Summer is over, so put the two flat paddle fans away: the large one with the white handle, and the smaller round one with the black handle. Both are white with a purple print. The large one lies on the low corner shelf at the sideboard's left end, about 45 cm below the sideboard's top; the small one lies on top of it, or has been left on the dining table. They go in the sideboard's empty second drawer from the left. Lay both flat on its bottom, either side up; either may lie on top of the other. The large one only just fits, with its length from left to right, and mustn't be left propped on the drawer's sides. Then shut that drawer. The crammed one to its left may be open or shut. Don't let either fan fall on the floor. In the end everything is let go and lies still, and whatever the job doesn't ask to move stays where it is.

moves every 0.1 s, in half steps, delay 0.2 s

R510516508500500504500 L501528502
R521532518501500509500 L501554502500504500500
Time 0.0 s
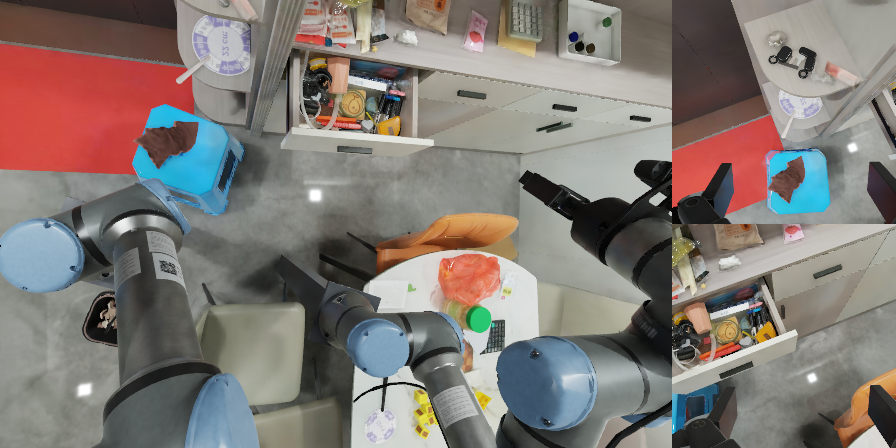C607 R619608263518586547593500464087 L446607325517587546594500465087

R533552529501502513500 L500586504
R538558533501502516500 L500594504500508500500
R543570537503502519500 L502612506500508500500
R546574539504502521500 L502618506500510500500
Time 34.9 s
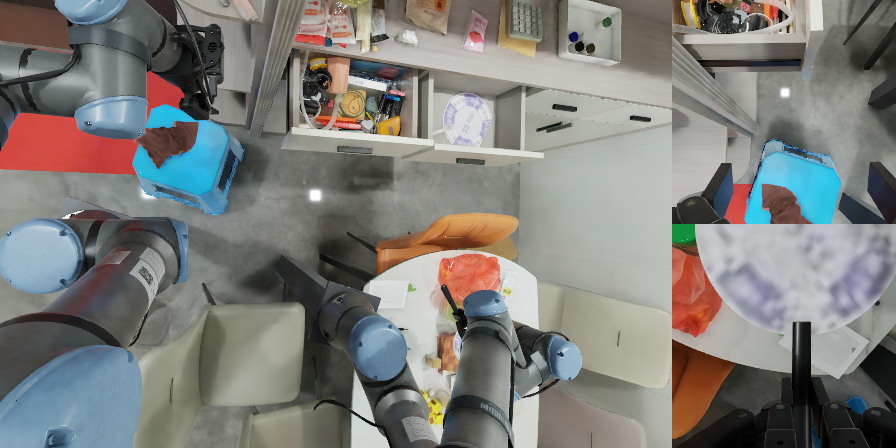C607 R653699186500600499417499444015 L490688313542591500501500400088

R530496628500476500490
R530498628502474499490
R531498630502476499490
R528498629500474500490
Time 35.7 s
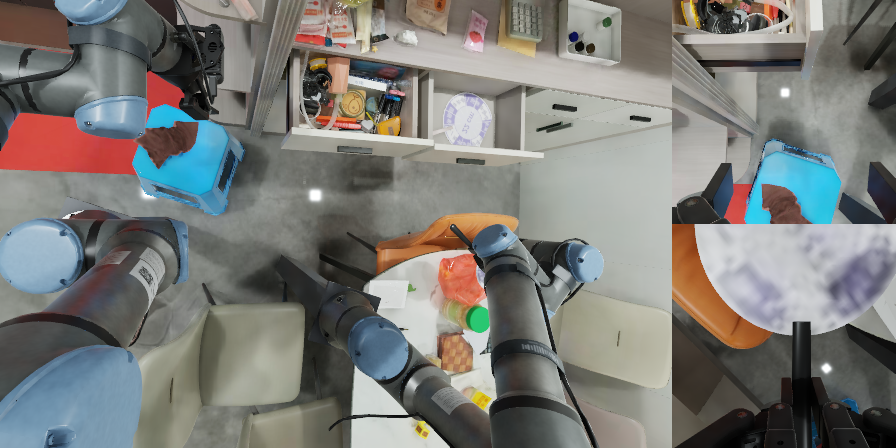C607 R664698233500600500438500421015 L490688313542591500501500400088

R528498629500474500490
R527498628500474500490
R527498628498474501490
R527500628498474501490
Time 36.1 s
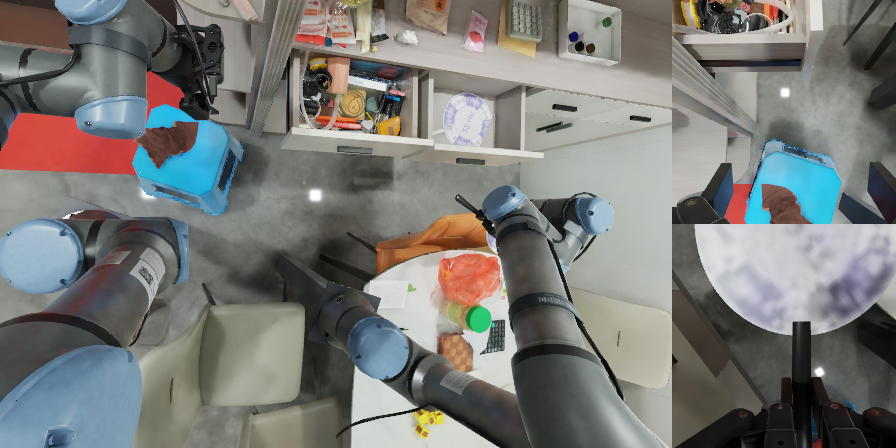C607 R668698254500600500450500413015 L490688313542591500501500400088

R530500628500476500490
R528500629500476500490
R528498629500476500490
R527498628500474500490
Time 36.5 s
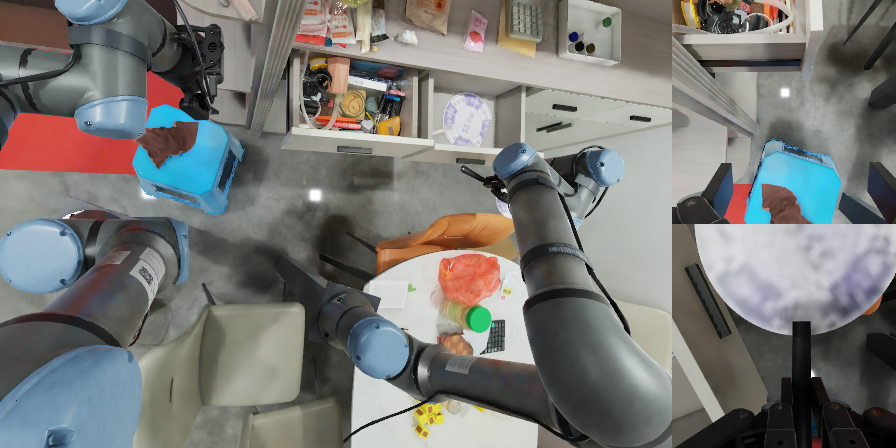C607 R675697280500600500466500406015 L490688313542591500501500400088

R529498626500474500490
R527502628500474500490
R527504628498476501490
R526518626500476500490
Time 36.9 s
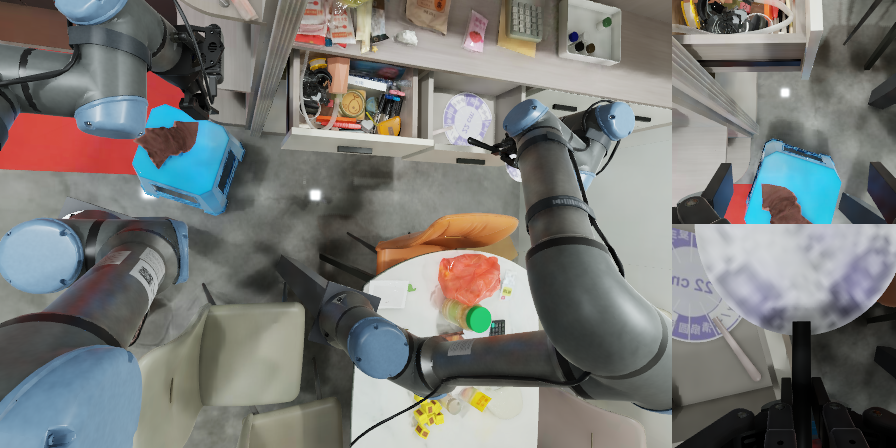C607 R680697304500600500482500402015 L490688313542591500501500400088

R525530624500476500490
R520564606500480500490
R517586589498484501490
R507614555498492501490
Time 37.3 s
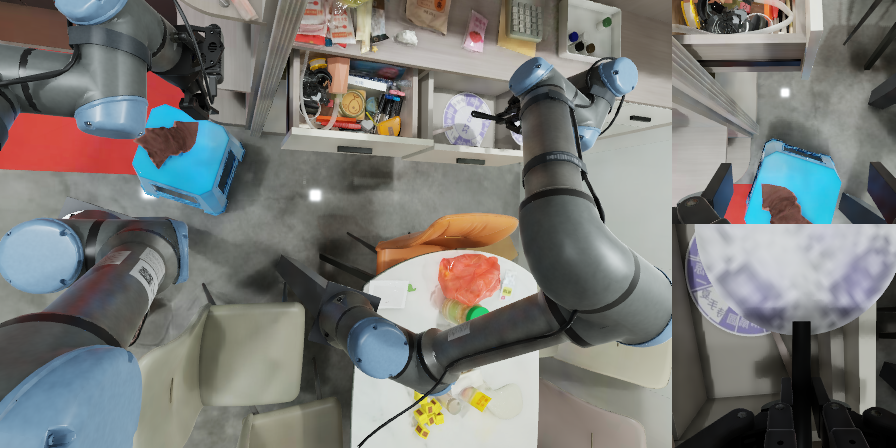C607 R684700324501600500495500400015 L490688313542591500501500400088

R502624537
R499632517
R499634513
R498632508
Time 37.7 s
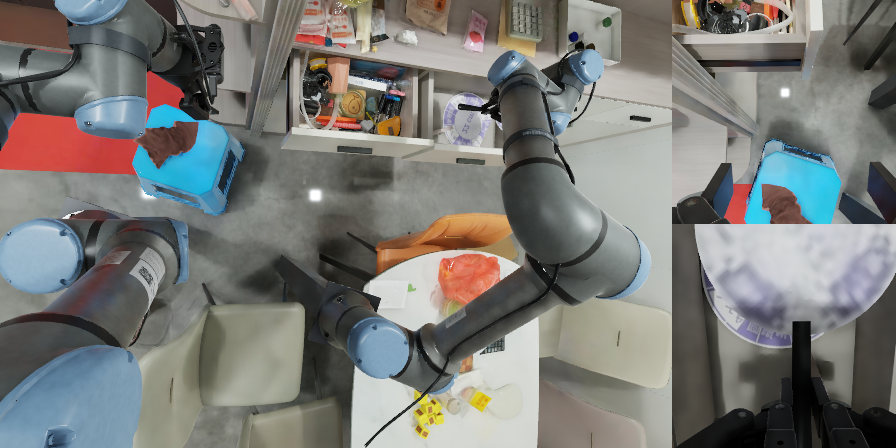C607 R686720334500600499500499400015 L490688313542591500501500400088

R498634504
R498620501
R498604501
R498574501
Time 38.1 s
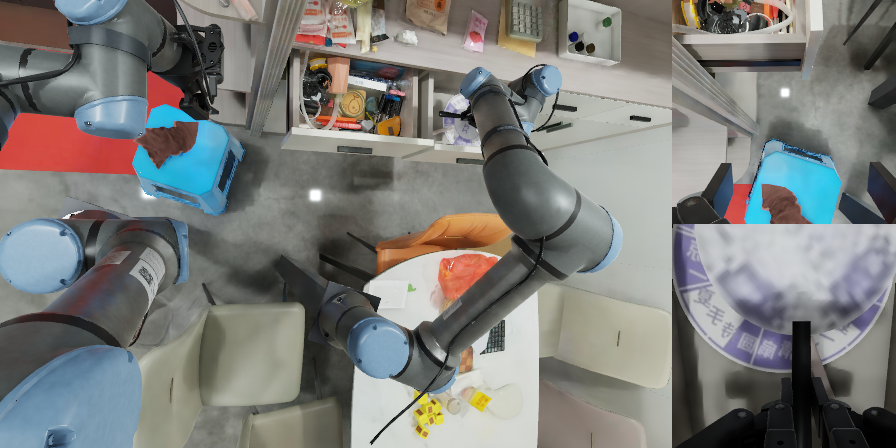C607 R686745335500600499500499400015 L490688313542591500501500400088

R498556501
R498528501
R498512501
hold
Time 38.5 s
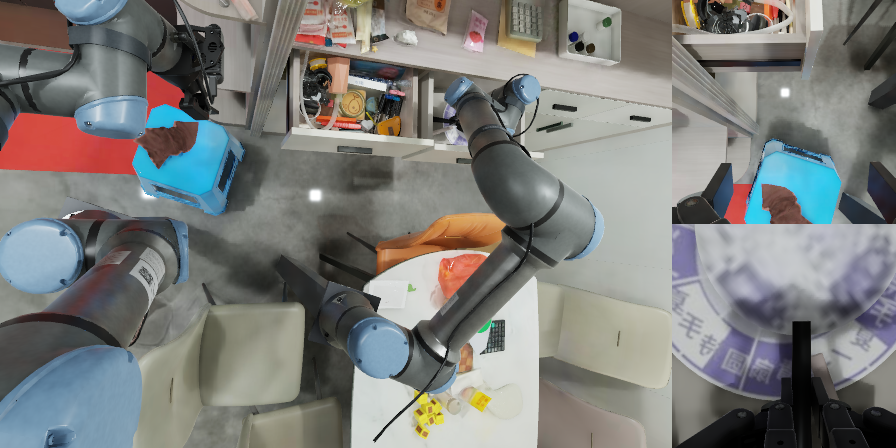C607 R686758335500600499500499400015 L490688313542591500501500400088

hold
R498500501501500502520
R498500501501498502520
R498500501500498500520
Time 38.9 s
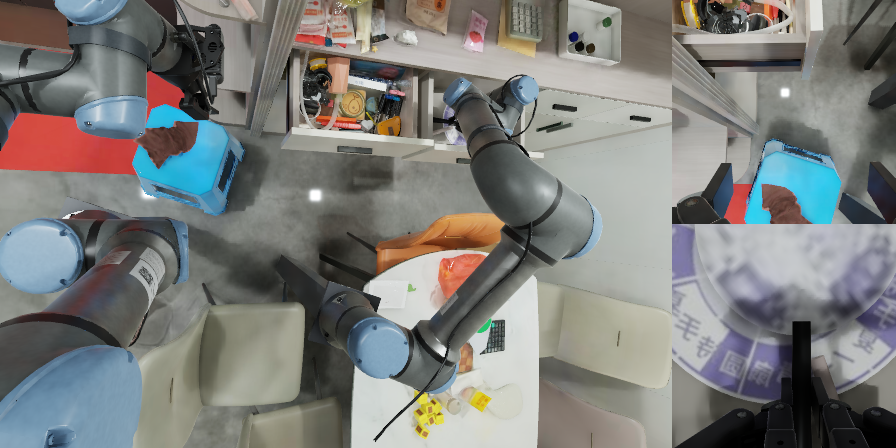C607 R686758335500600499500499400015 L490688313542591500501500400088

R501500502500500500510
R502476499
R501454497
R501414490
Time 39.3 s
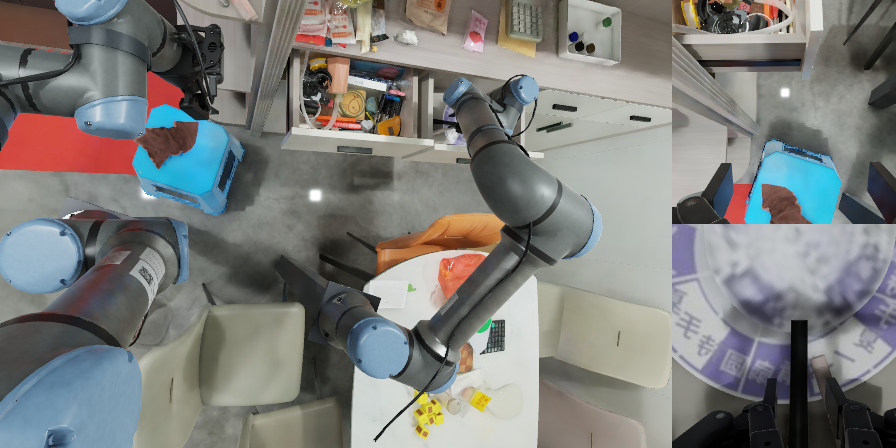C607 R686758335500600499500499400035 L490688313542591500501500400088

R500390488
R500374486502500499500
R503374482504500500500
R507380467512498500500
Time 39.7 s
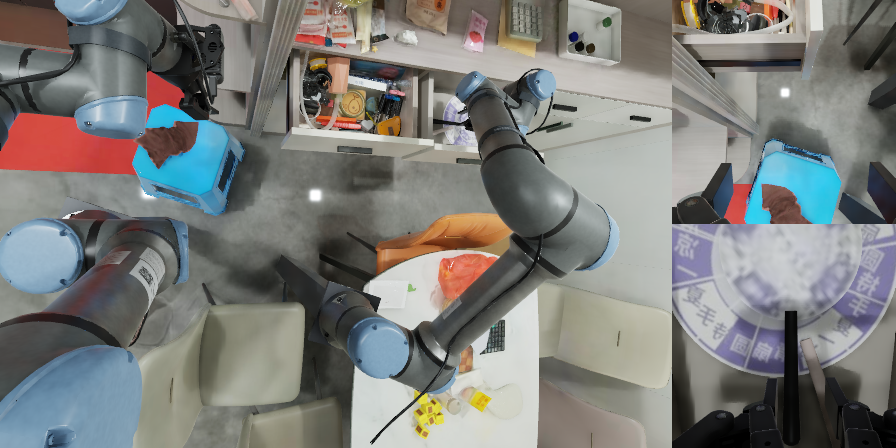C607 R686743334500600499500499400035 L490688313542591500501500400088

R509384454520496501500
R514392441529496501500
R516396435533496500500
R513416442529496501500
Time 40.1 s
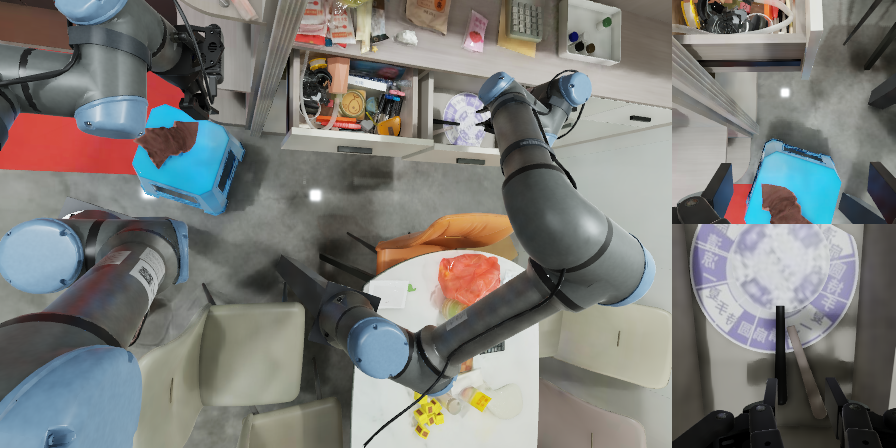C607 R687722328499600508502508400035 L490688313542591500501500400088

R509434454523496499500
R505466478512498500500
R504484491
hold
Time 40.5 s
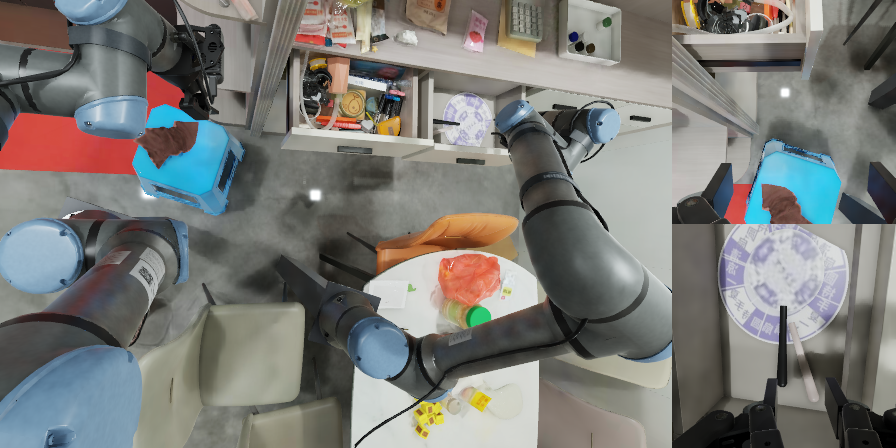C607 R689707317499597526504526403035 L490688313542591500501500400088

hold
hold
R504500483507502500500
R506498468517502501500
R511496439530502502500
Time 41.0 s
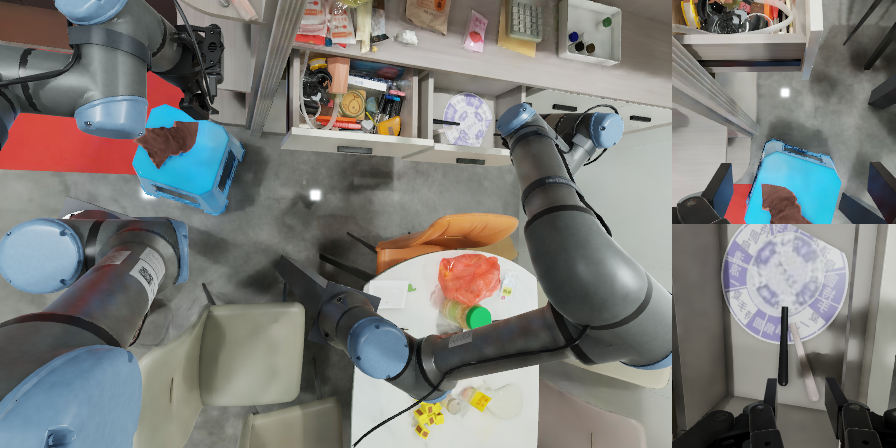C607 R689706317499597526504526404035 L490688313542591500501500400088

R514492425539502501500
R516492414543502501500
R514492415543504501500
R517504415543502501500
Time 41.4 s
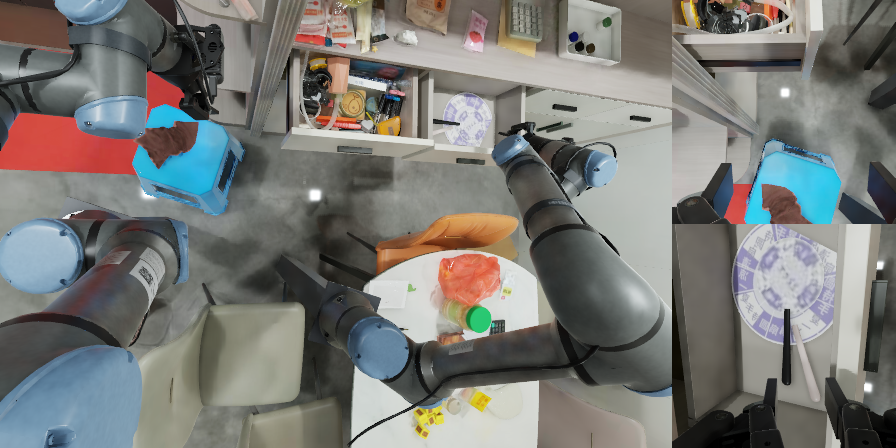C607 R691706307499590544502544410035 L490688313542591500501500400088

R519518414543504501500
R517564437531502499500
R515600460517502501500
R512620492
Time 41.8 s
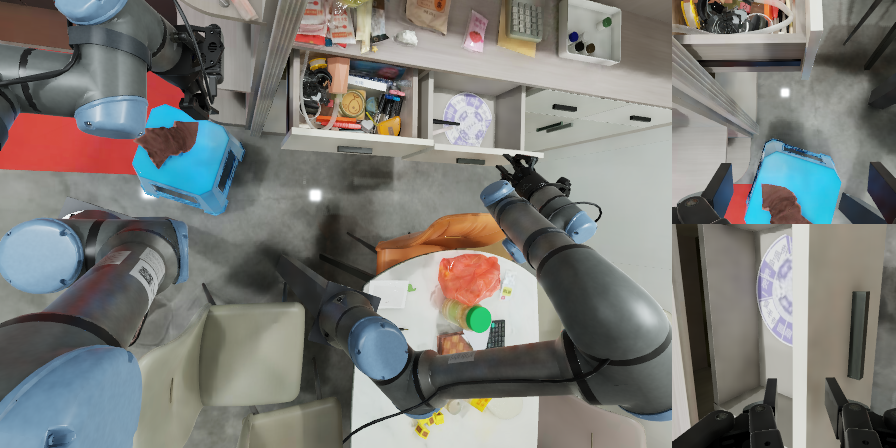C607 R694707292500574567501567426035 L490688313542591500501500400088

R513614506
R507570529
R503534541
R499504539
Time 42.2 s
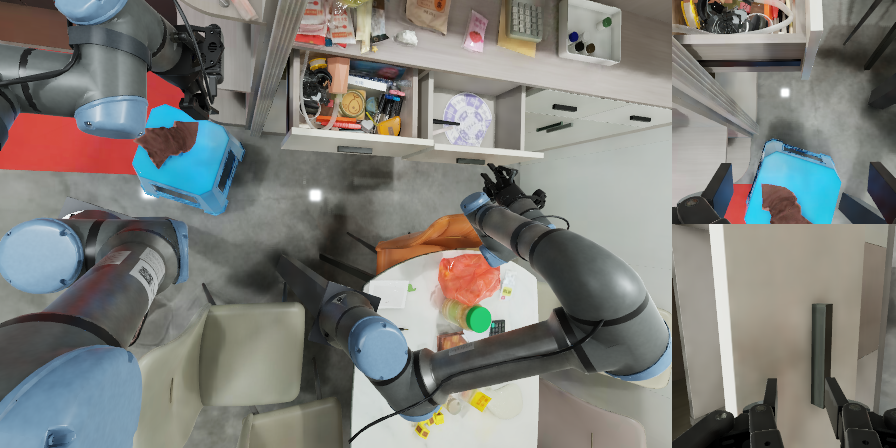C607 R697729290500571570500570429035 L490688313542591500501500400088

R499504524
R498502515
R499502517
R499502539
